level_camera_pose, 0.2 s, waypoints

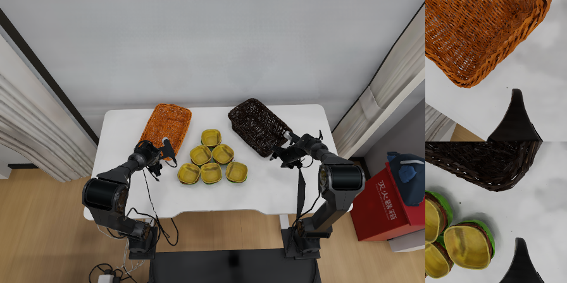R 271 1011 487, -30 94 16, 83 34 -44, 50. L -257 993 478, -15 94 30, 41 33 -85, 48. Camera 1152, -1 87 50, 100 1 0
R568753372470594516583534456050 L436748370485594530541533415048

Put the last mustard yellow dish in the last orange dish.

done
